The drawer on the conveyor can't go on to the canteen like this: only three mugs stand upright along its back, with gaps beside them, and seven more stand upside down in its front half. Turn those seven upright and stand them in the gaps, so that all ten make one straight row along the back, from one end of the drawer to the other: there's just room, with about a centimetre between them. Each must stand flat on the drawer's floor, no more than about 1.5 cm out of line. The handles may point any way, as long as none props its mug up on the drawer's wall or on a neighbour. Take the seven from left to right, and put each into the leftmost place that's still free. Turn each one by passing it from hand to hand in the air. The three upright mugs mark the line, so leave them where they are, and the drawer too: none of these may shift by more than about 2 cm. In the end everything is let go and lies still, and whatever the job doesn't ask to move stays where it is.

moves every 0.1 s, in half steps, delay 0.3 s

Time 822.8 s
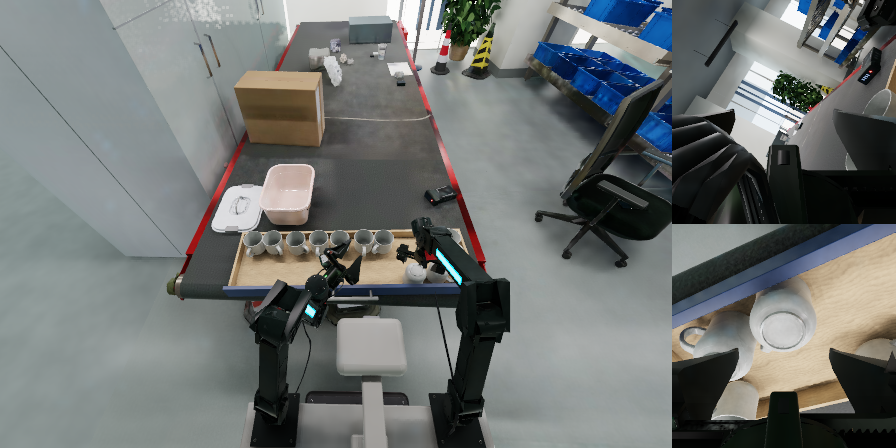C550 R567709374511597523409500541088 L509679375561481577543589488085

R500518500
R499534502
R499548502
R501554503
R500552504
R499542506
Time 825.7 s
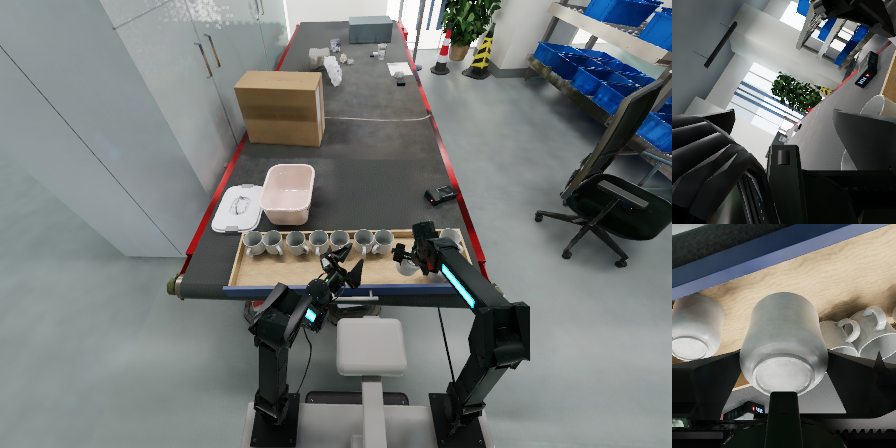C550 R554696372490586551404478519075 L511679370562481576543589488085

R393408516581452534490 L503498484
R399406514579454534490 L504498486
R405404508575458532490 L503500488
R433418504557468524490 L501500492
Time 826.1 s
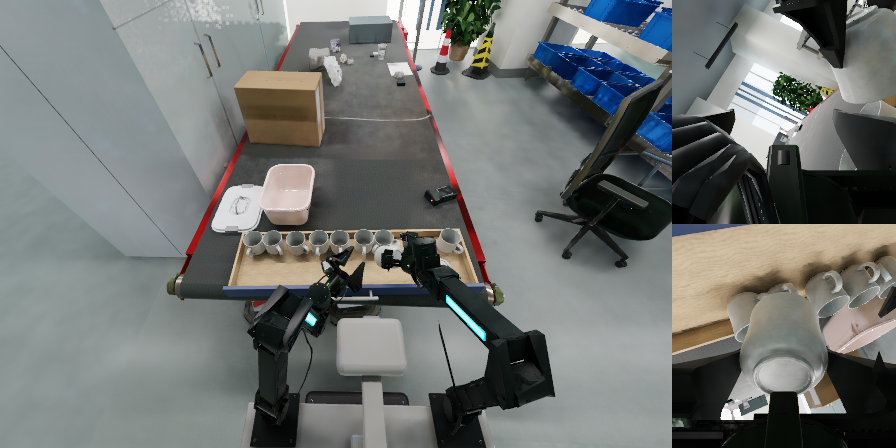C550 R538689372462560571409460485075 L511678368561481577543590488085

R454432500543478516490 L501500494
R478450501528488510490
R489462500517494505490
R494468499512496503490
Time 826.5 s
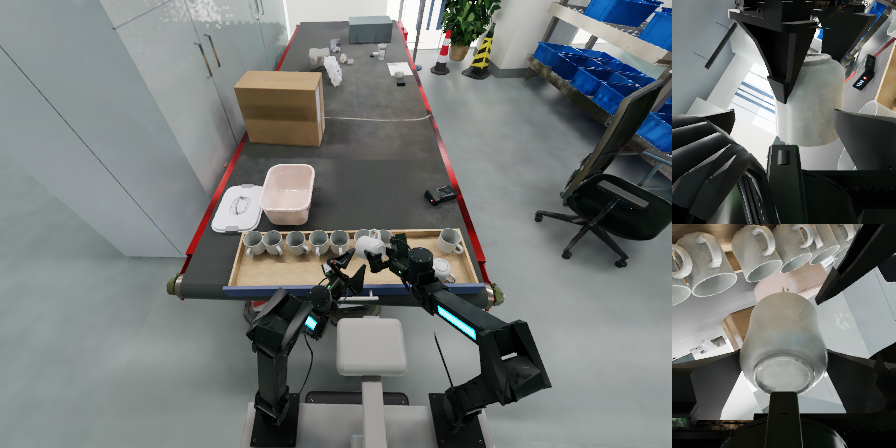C550 R523680374439527575423457453075 L512678365561481577542590488085

R496470500512496503490
R496470498512496503490
R494468498512496503490
R496474498510498502490
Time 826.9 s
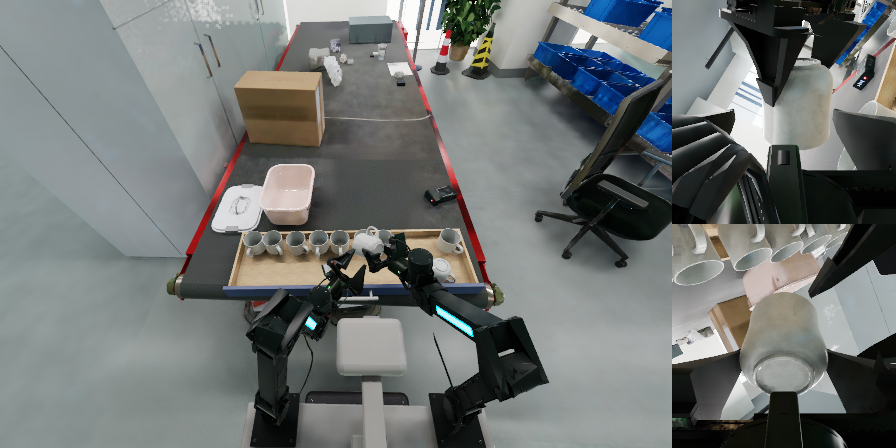C550 R522678374437522575425458449075 L512678365561481577542590488085

R497484501506498501490
R497492501
R500494500
hold
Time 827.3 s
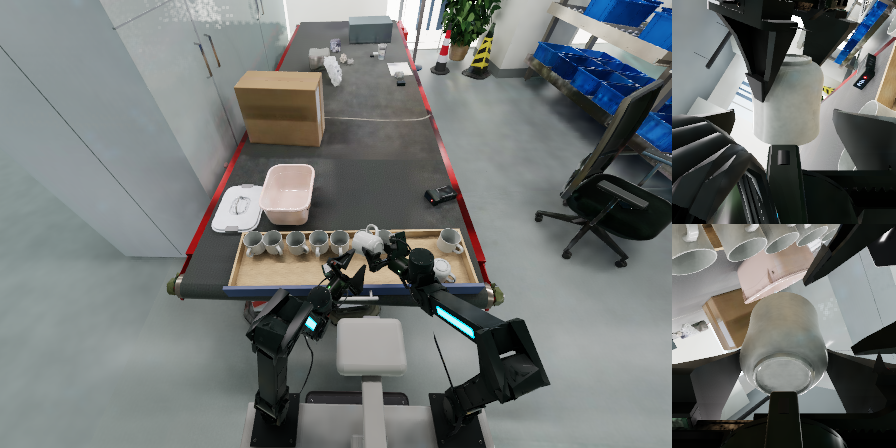C550 R521675374436518575426459447075 L512678365561481577542590489085

hold
hold
hold
hold
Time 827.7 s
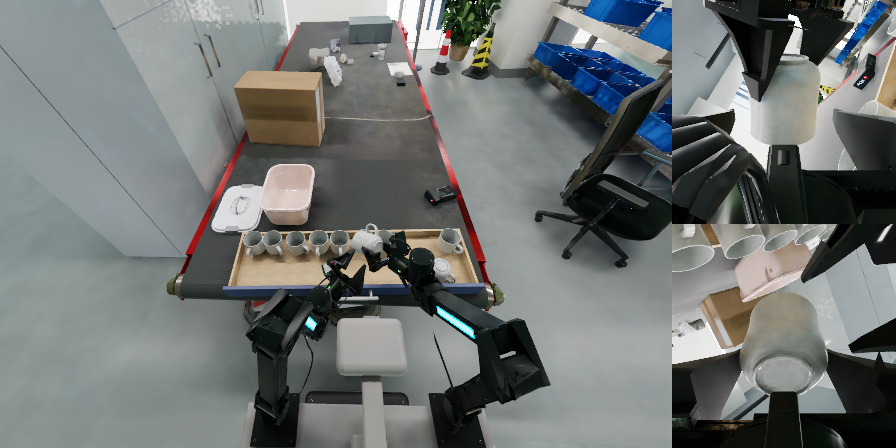C550 R521675374436518574426460446075 L512678365561481577542590489085

L503500508
L506498516
L518496529502500501500
L527496540
L530498543
L529498540
L525500534
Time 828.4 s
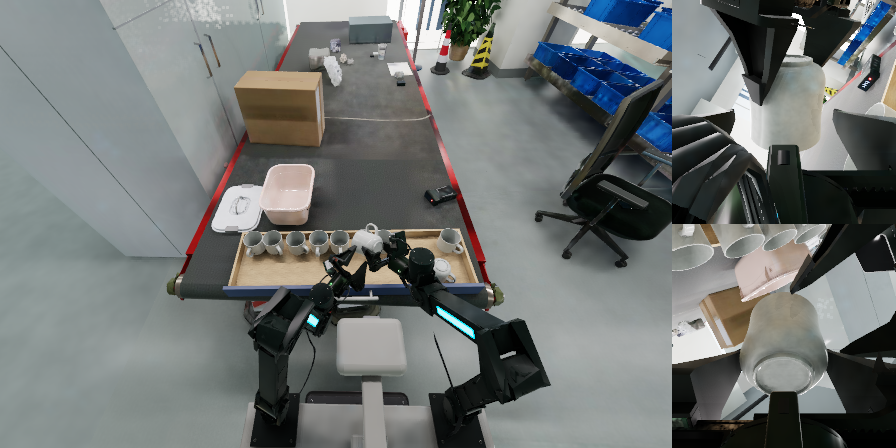C550 R521675374436518574426460446075 L515676370561479577543590490085

L521500528
L514502519
L510504513
L505504509
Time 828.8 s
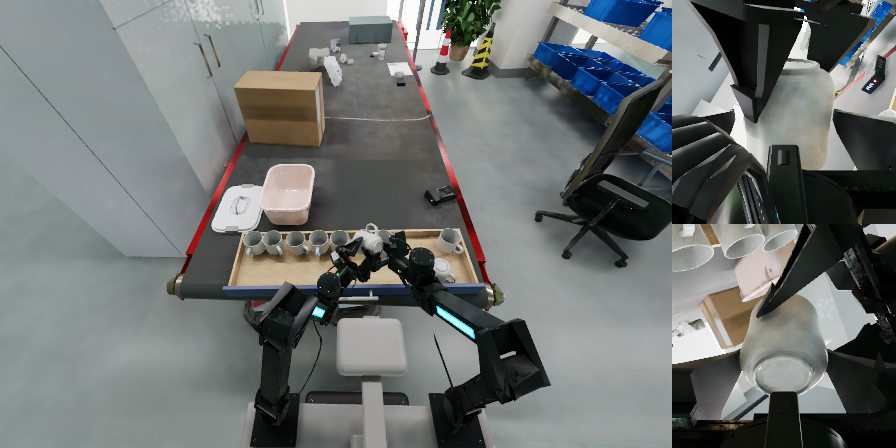C550 R521675374436518574426460446075 L519675375561480577542590490085

L504504506
L502506505500500500460
L502504505500500500460
L503502503500500500460
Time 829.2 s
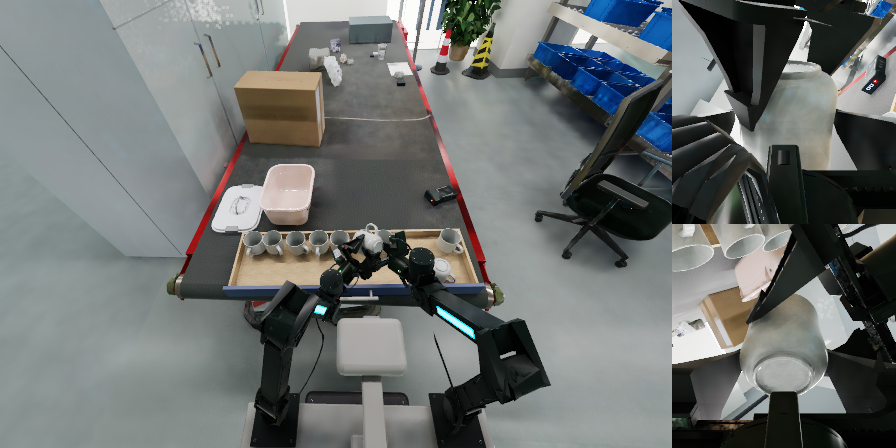C550 R521675374436518574426460446075 L520675377561480577542590490085

L503502503499500502460
L501502503499500502460
hold
hold
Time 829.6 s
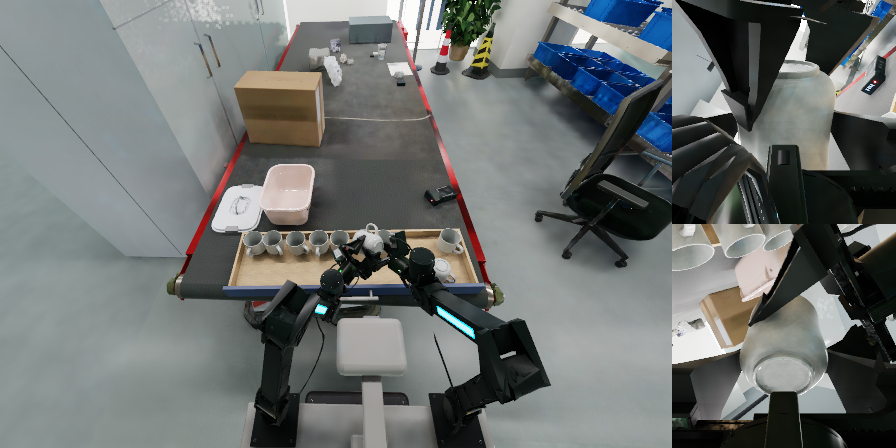C550 R521675374436518574426460446075 L521675377561480577542590490075

hold
R498500499500500500514
R498502499500500500514
R507498490500500500512 L499504502508500508490
R516502478 L498494499514500513490
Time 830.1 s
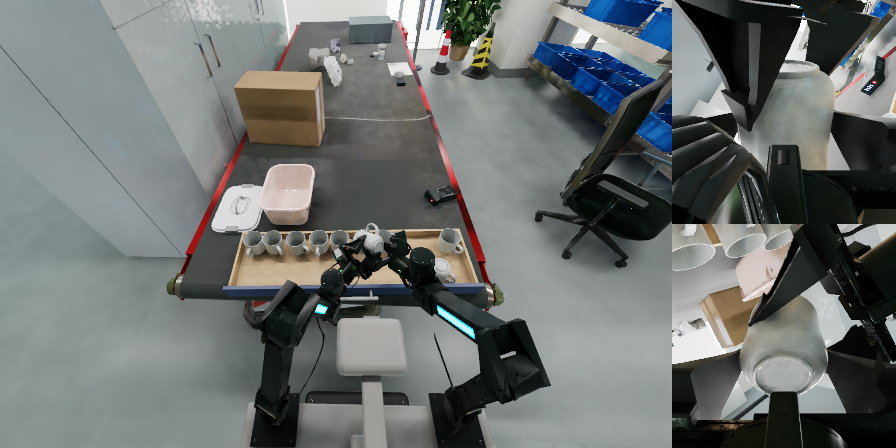C550 R521675374436518575426460446075 L521675377561480576542590490075

R537498455499498497500 L499494502533500534490
R552498439498496495500 L499494502548500551490
R554508438498490480500 L498488504567500563490
R549514445500484465500 L498486504576500571490
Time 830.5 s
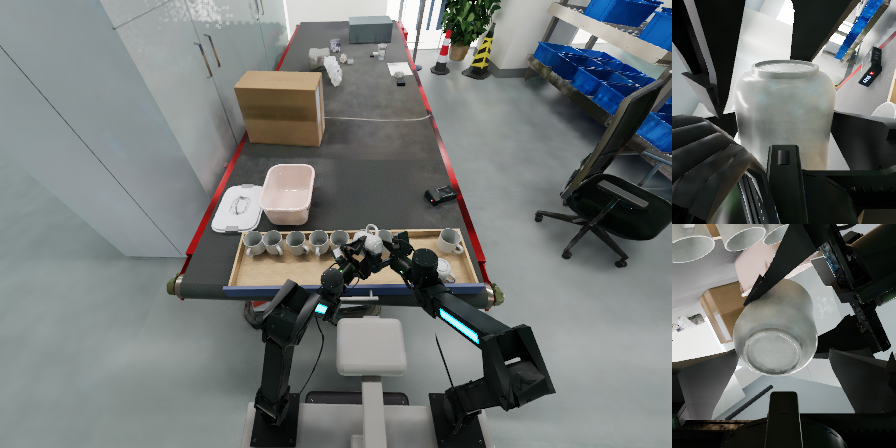C550 R523672372436515575426461445088 L521678378562483577534594493075

R530524469502480453500 L498486504582500572490
R513526490504476450500 L498486504585500571490
R497528507506474446500 L499488502586500569490
R492532514506476444500 L499486502588500568490
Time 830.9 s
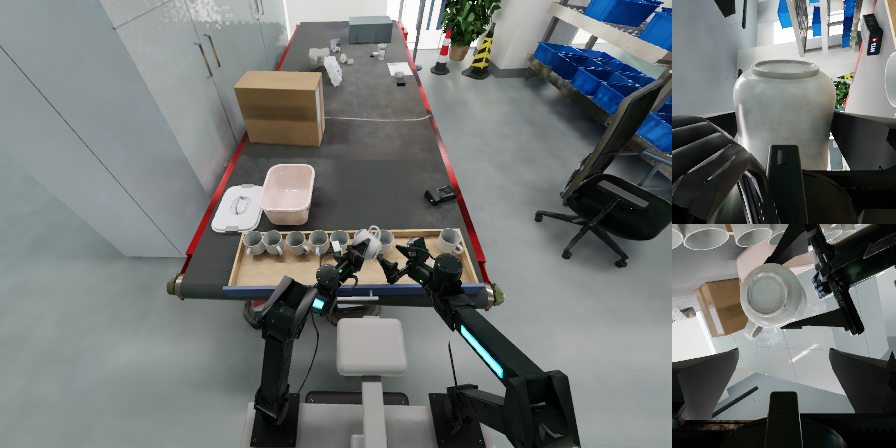C550 R533667362434519572426474439088 L520680380570484570493596528075

R490530518506476444500 L498488504590500564490
R491530520508476445500 L498492504591500562490
R491530520508476445500 L498492504593500561490
R492532518506476444500 L498492504594502560490
